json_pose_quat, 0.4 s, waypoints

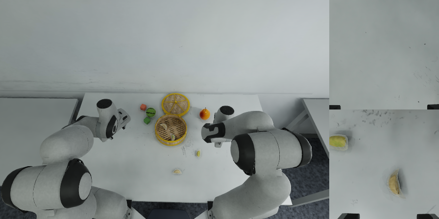R 421 -288 113, -1 -1 -100, 99 -13 -1, 51. L 388 306 208, -1 1 -100, 74 -67 -2, 78. Camera -115 1 1185, 56 3 -83, 2 -100 -2
{"right": {"position": [0.421, -0.288, 0.113], "rotation": [0.001, 0.750, 0.661, -0.006], "gripper": 0.051}, "left": {"position": [0.388, 0.306, 0.208], "rotation": [0.007, -0.913, -0.408, 0.005], "gripper": 0.078}}

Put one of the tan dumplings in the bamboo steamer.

{"right": {"position": [0.436, -0.287, 0.098], "rotation": [0.000, 0.663, 0.748, 0.003], "gripper": 0.052}, "left": {"position": [0.372, 0.313, 0.212], "rotation": [-0.001, -0.920, -0.392, 0.000]}}
